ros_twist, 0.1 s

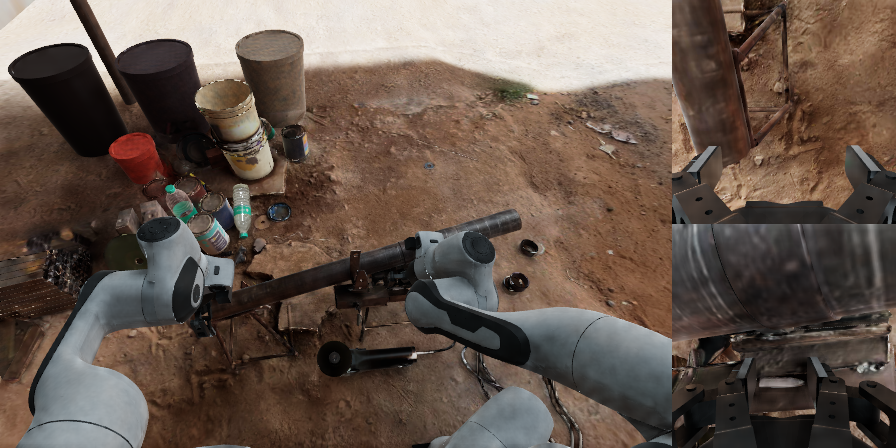R 401 -199 243, 31 29 -91, 4 -96 -29, 37. L 335 274 306, 0 2 -100, -100 0 0, 85. Camera -70 -4 1098, 63 -4 -77, -10 -100 -3

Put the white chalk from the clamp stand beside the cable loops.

right_twist: {linear: {x: 0.011, y: -0.003, z: 0.006}, angular: {x: 0.00, y: 0.00, z: 0.00}}
right_gripper: {position: 0.000}
left_twist: {linear: {x: 0.000, y: 0.000, z: 0.000}, angular: {x: 0.00, y: 0.00, z: 0.00}}
left_gripper: {position: 0.085}
